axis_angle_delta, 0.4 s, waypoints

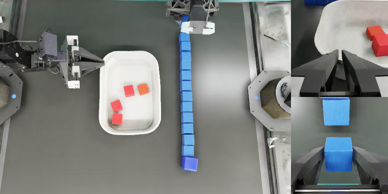R 257 -158 59, 0 0 -100, -2 100 0, 29. L 97 118 75, 10 -97 -24, -99 -11 1, 0. Camera -137 -4 677, 21 -3 -98, 1 -100 4

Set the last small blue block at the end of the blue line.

right position: 0.0 -0.2 -0.5; rotation: -0.76 0.65 0.07 0.8; gripper: 1.7
left position: -0.2 0.0 -0.5; rotation: 0.90 0.17 -0.40 1.3
